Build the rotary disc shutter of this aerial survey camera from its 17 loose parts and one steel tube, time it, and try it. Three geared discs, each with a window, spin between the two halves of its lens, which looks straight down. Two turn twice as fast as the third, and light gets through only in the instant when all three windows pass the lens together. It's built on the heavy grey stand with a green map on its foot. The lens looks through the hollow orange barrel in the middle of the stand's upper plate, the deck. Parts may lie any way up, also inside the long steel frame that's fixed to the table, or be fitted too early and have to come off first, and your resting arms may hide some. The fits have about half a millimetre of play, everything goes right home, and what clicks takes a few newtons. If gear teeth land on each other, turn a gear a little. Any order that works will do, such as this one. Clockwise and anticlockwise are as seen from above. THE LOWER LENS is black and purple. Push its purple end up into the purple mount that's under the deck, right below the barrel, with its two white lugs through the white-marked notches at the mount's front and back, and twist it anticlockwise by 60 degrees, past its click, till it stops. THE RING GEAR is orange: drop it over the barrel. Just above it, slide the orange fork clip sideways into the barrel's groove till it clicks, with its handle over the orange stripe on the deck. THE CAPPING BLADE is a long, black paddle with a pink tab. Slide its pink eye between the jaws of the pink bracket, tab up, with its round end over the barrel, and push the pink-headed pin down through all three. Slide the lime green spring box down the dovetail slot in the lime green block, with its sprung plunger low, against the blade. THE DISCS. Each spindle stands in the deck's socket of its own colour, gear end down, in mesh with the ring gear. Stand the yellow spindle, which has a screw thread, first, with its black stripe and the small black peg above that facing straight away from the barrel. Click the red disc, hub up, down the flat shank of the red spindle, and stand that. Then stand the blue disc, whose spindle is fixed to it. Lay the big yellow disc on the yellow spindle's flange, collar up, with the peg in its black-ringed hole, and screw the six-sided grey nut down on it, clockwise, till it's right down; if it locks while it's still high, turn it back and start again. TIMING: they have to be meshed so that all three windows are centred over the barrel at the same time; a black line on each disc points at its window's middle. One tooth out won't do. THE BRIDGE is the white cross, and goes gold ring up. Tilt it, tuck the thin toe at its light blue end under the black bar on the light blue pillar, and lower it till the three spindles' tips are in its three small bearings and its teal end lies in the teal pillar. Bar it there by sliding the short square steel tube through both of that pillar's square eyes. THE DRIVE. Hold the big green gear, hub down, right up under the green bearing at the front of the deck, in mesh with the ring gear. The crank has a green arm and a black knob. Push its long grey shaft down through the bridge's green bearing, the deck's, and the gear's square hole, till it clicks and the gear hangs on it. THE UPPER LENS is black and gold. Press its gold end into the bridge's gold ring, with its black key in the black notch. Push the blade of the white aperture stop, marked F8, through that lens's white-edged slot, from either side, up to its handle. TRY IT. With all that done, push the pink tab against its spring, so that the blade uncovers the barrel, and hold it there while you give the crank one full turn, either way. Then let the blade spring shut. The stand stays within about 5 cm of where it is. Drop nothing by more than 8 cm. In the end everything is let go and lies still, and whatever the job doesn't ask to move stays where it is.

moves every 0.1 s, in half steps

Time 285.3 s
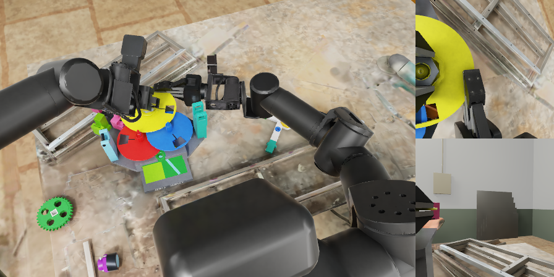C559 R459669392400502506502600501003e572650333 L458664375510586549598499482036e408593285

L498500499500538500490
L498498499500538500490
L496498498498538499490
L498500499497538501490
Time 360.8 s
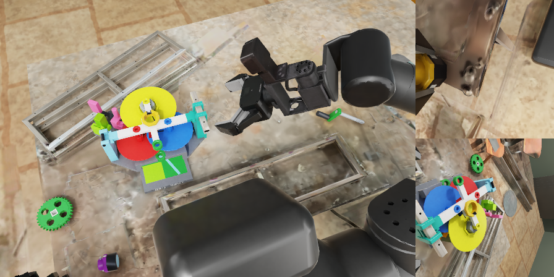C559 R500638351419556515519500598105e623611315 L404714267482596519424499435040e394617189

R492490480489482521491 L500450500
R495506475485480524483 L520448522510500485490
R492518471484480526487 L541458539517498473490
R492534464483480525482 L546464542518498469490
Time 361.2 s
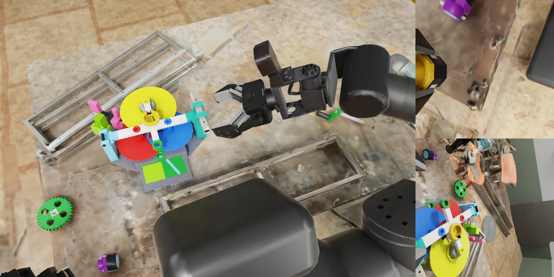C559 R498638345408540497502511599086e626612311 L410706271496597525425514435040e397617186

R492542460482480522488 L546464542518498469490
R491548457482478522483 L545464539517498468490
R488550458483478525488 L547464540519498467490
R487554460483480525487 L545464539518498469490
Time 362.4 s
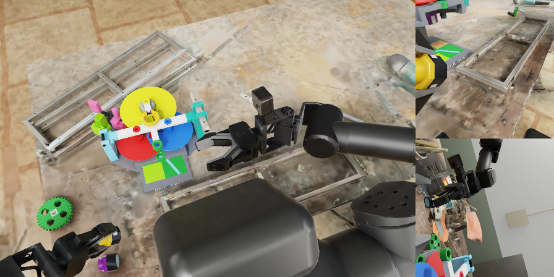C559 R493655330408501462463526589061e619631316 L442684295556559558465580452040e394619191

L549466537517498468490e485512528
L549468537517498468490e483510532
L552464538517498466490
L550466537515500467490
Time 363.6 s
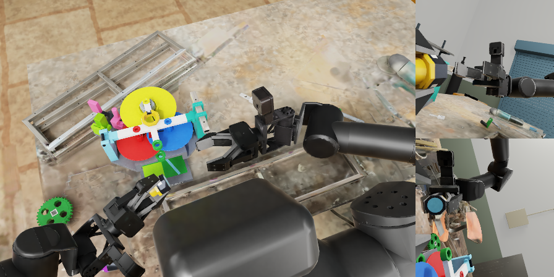C559 R493655330408501462463526589061e619631315 L472663318570486570533593485040e383619237

L530486516508502484490
L528478524511498479490e511512569
L534480522510500480490
L520492510506502489490
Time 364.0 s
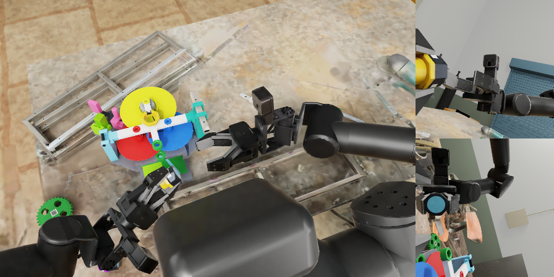C559 R493655330408501462463526589061e619631315 L478660321568473568544589491040e385621249

L514492512503500490490
L513488514504498488490
L516486513506500489490
L512490511505500491490
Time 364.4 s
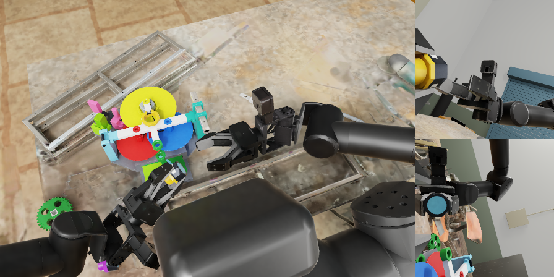C559 R493655330408501462463526589061e619631315 L481658324565466568551586494040e387624254

L511490510504500493490
L511492510504498493490
L511490510505498494490
L512492508504500493490
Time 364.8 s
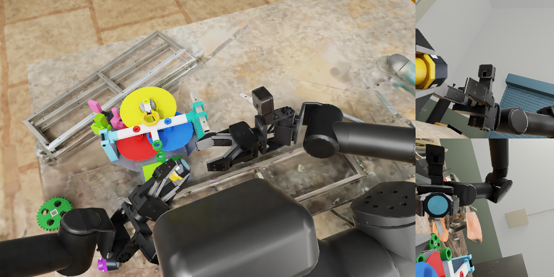C559 R493655330408501462463526589061e619631315 L483657325563462567554584496040e389625257

L505494507
L501496503
L499496502
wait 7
R488500489500500500493
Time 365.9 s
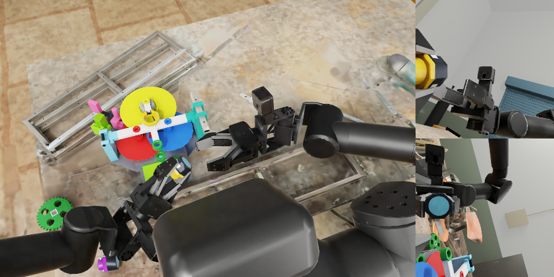C559 R493655330408501462463526589060e619631316 L483656326563460567556583497040e389626258

R473500479500502500493
R481498481
R485500485
R479502489
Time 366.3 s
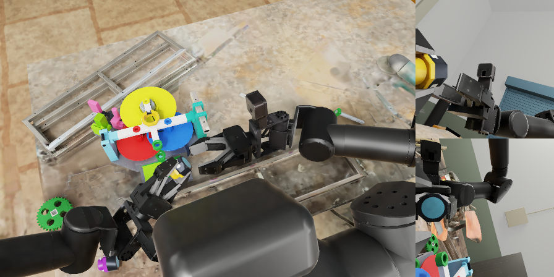C559 R489655327407501463464526590054e617632316 L483656326563460567556583497040e389626258

R483500489
R487498491
R485500494
R484498492
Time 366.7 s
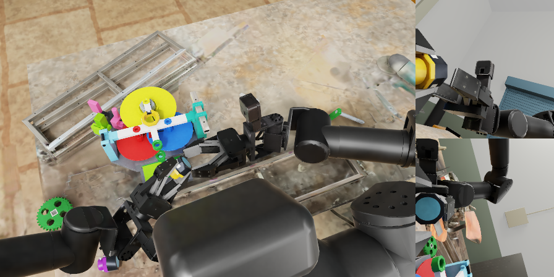C559 R486655326407501463464526590054e616634317 L483656326563460567556583497040e389626258

R491498495
R491500495
R488500494
R486500493
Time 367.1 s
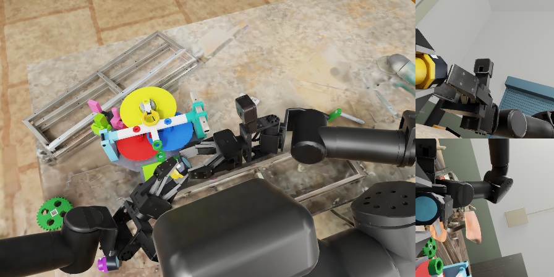C559 R483655325407501463464526590054e614635318 L483656326563460567556583497040e389626258

R488498494
R493498496
hold
hold
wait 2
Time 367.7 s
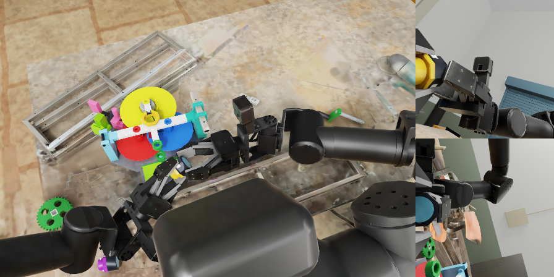C559 R482655324407501463464526590054e614636319 L483656326563460567556583497040e389626258

R500500500500500500460
R500500500500500500460
R500500500500500500460
R500500500500500500461
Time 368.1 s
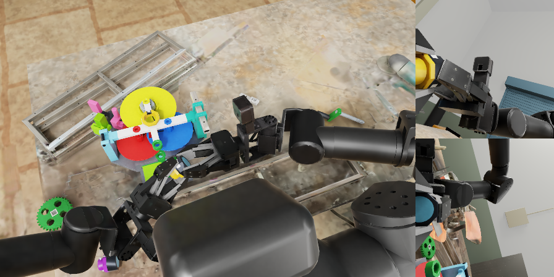C559 R482655324407501463464526590040e614636319 L483656326563460567556583497040e389626258

R500500500500500500461
R500500500500500500461
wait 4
L500500500500500500516
L500500500500500500516
L500500500500500500513
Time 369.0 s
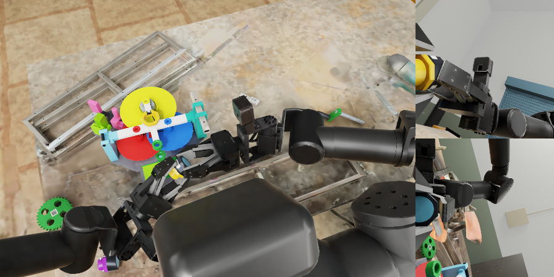C559 R482655324407501463464526590040e614636319 L483656326563460567556583497050e389626258

hold
hold
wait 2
L487510486
L475518474
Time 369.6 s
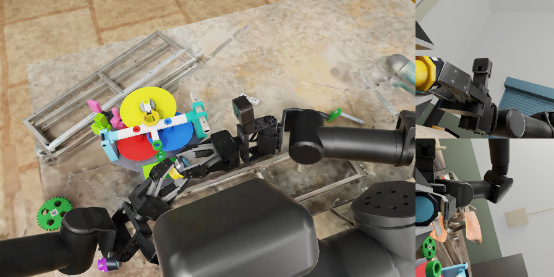C559 R482655324407501463464526590040e614636319 L482657324563459567556583497054e389626257

L471522469
L475518474
L482516479
L490510488
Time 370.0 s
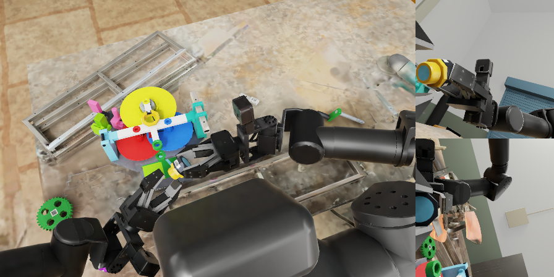C559 R482655324407501463464526590040e614636319 L477660320562460567556583497054e387626252

L492508489
L490508488
L488510489
L490510488
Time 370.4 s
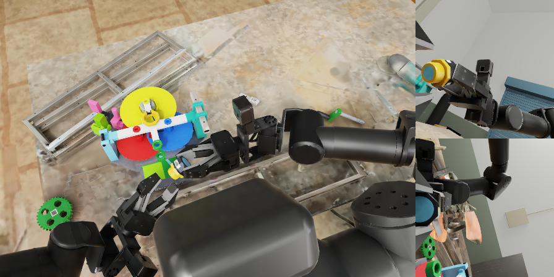C559 R482655324407501463464526590040e614636319 L476661318562460567556583497053e386626250

L490508488
L490508488
L493506492
L497504496
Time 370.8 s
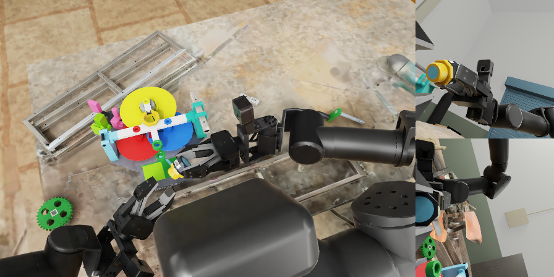C559 R482655324407501463464526590040e614636319 L474662316562460567556583497054e386626248

hold
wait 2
R494490511509498487490 L487494502486498497507
R486480522517498475490 L476484508471494492507
R479464536525498474490 L470476509467492490511
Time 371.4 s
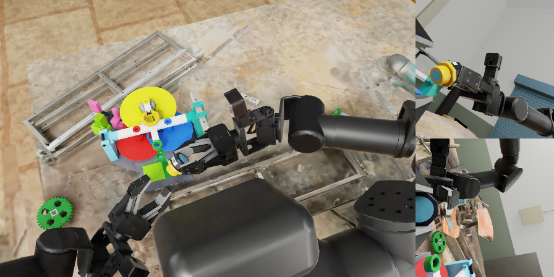C559 R480654327409516462466524591040e612632322 L471661317559468574559580487061e384623243

R477466540523496474490 L471474508466494491508
R473466544523496474490 L471474508466494491511
R469468551525498474490 L471472508467492490507
R465470554525498474490 L471472508467492490510
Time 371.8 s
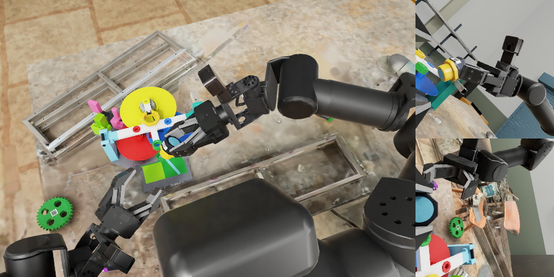C559 R475650335416540464468516593040e603626331 L464657319554486583565570470073e383619228

R464472556523498474490 L471470508467494490507
R463476558521498473490 L471470508470494489511
R463480558522498471490 L470470509469492491508
R463486558520498470490 L470470509467492490511
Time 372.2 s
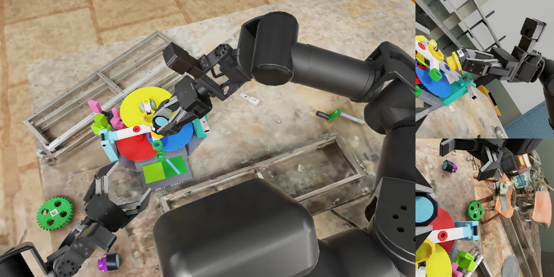C559 R469647346426560470469509595040e589619340 L459654320550503587571557458084e385618212

R464488556519500472490e412458531 L470466509469492491508
R470496550519500472490e415458521 L473468509471492492511
R470500541517498471490 L473466509471494492507
R476510537518500469490 L473466509468494492510
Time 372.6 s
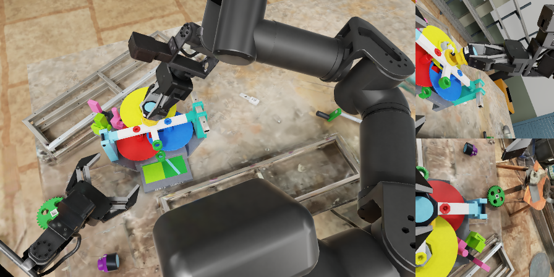C559 R462648357444580480470502595040e571609345 L452649322545524586578536449097e389620200

R482514531518500469490 L472466510470494493507
R491508518512500481490 L475464509471496494508
R496500507505500496490 L472468510470494493505
R503500504 L482476509485496499500
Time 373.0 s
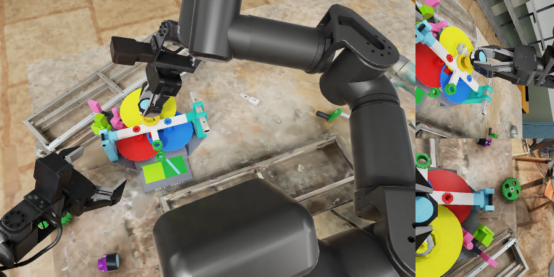C559 R460649359453587486469499595040e562603345 L447644323544541580582519446106e388618203

R503502504 L485478508487498500500
L483486502478498495500
L480478508484496496500
L487486507492498498500
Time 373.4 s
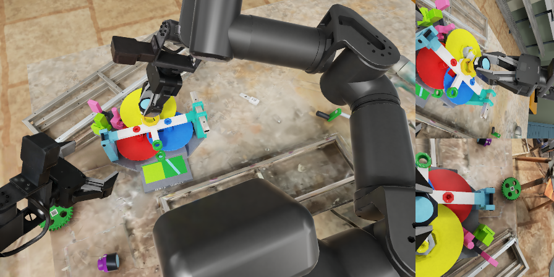C559 R460649360453587486469499595040e563603345 L444641324543549576584509446106e386614207

L491490504491498500500
L492492503488498498500
L488486505488498498500
L487488504488498498500
